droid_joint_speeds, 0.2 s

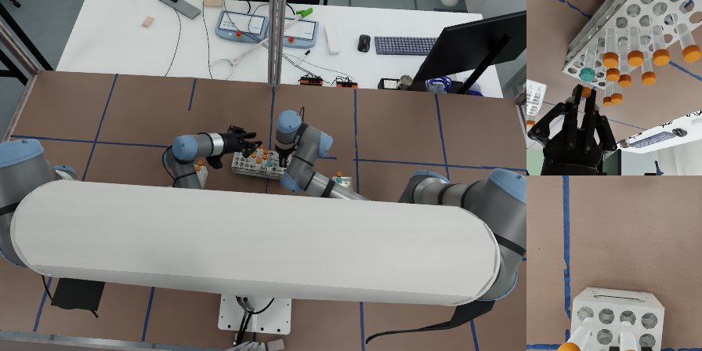R joints 36 -41 87 -94 113 154, 501 -63 129, 4 3 -100, -100 1 -3, 21. L joints -34 -119 -101 -148 -95 -204, 506 45 272, 47 -69 -55, 83 56 0, 36. Camera -151 -27 1394, 42 3 -91, 7 -100 0

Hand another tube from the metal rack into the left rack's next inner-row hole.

[0.04, 0.06, 0.03, -0.13, 0.04, -0.04, 1.00, 0.00, 0.00, 0.00, 0.00, 0.00, 0.00, 0.59]
